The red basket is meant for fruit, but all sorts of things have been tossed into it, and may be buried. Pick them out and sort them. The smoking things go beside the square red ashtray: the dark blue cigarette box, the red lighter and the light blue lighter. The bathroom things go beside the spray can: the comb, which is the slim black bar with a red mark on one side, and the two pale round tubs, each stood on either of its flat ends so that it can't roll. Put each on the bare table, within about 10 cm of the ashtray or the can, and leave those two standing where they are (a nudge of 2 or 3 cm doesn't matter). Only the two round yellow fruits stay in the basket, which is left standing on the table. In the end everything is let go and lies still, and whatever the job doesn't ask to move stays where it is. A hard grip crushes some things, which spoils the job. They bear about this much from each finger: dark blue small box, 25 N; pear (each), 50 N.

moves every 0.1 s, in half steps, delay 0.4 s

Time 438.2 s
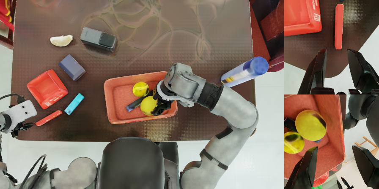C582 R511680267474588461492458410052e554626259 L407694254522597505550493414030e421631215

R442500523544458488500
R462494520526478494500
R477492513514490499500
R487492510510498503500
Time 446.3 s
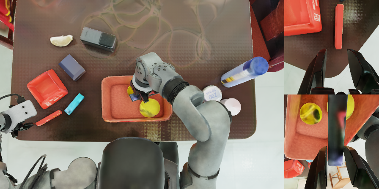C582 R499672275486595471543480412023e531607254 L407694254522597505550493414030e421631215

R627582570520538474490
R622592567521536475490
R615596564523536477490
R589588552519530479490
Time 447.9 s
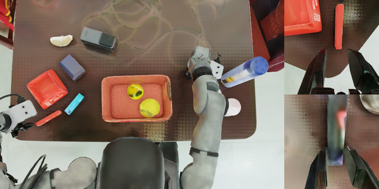C582 R552711301511599491466495406023e543641265 L407694254522597505550493414030e421631215

R503504498
R503504498
R502504499
hold
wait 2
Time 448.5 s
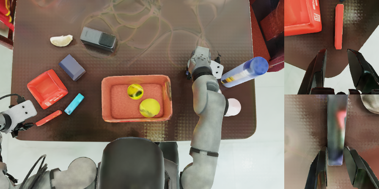C582 R552711301511599491466495406023e543641265 L407694254522597505550493414030e421631215

R500504497
R500502497500500500518
R500502497500500500518
R500502497500500500515
R502502499
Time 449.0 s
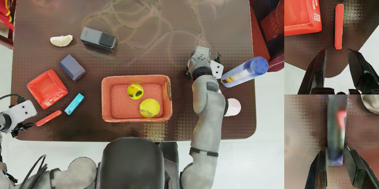C582 R552711302511599491466495406023e543641265 L407694254522597505550493414030e421631215

R500484497
R502466499
R496432495499504506500
R495406497503508510500
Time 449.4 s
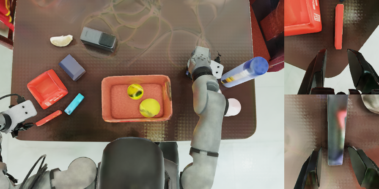C582 R552711302511599491466495406039e543640265 L407694254522597505550493414030e421631215

R491414492501508504500
R487434487499506496500
R493466491498504494500
R499482493
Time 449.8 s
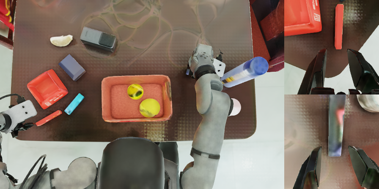C582 R552704303509599494466497406040e544635265 L407694254522597505550493414030e421631215

R502494496
R500494497
R500492500
R500492503
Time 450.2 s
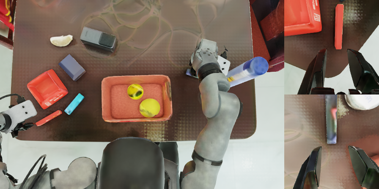C582 R551694301510599494463498407040e544625263 L407694254522597505550493414030e421631215

R500494503
R500494503
hold
hold
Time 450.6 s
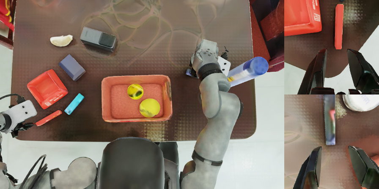C582 R551693301510599493463497407040e544625263 L407694254522597505550493414030e421631215

hold
hold
hold
hold
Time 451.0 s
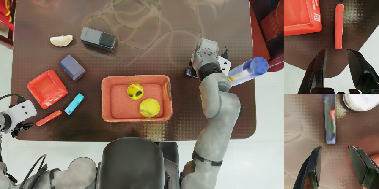C582 R551693301510599493462497407040e544625262 L407694254522597505550493414030e421631215

hold
hold
hold
hold
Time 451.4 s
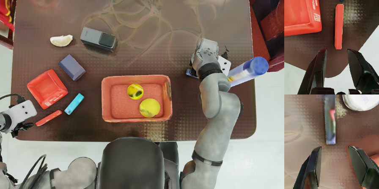C582 R551693301510599493462497407040e544625262 L407694254522597505550493414030e421631215

hold
hold
hold
hold
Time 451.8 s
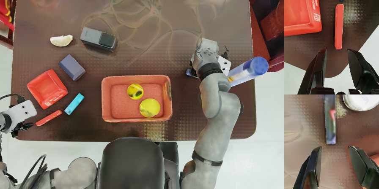C582 R551693301510599493462497407040e544625262 L407694254522597505550493414030e421631215

done
